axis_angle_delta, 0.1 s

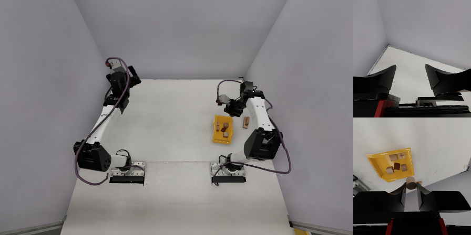R 308 -343 173, 27 22 -94, 94 -29 20, 31. L 439 287 341, 96 19 -19, 23 -94 24, 92. Camera -170 12 967, 49 0 -87, 0 -100 0

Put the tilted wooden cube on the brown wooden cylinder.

right position: 0.1 -3.3 -1.0; rotation: -0.01 0.15 -0.99 10.3; gripper: 1.9
left position: 0.0 0.0 0.0; rotation: -0.09 -0.99 0.12 0.1
